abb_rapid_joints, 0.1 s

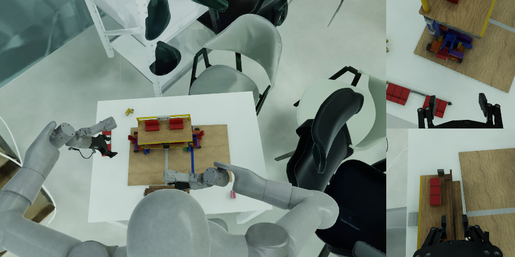R joints 39 45 -76 -115 33 34 22, 275 45 82, 5 71 -71, 100 -8 0, 24. L joints -86 62 106 -80 -46 23 -53, 461 291 131, 15 -44 -89, -91 -40 4, 70. Camera 18 -35 1278, 40 -2 -92, -7 -100 -1
T_ROB_R: MoveAbsJ [38.7,45.5,-76.4,-114.7,33.3,34.4,21.6], vmax, fine, tool0;
T_ROB_R: g_MoveTo 24.3;
T_ROB_L: MoveAbsJ [-85.7,62.3,105.9,-80.2,-45.6,23.2,-52.7], vmax, fine, tool0;
T_ROB_L: g_MoveTo 70.1;

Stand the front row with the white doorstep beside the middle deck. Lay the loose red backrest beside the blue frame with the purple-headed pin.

T_ROB_R: g_MoveTo 25.0;
T_ROB_L: MoveAbsJ [-84.5,57.5,106.5,-70.1,-38.2,14.4,-59.7], vmax, fine, tool0;
T_ROB_L: g_MoveTo 70.6;
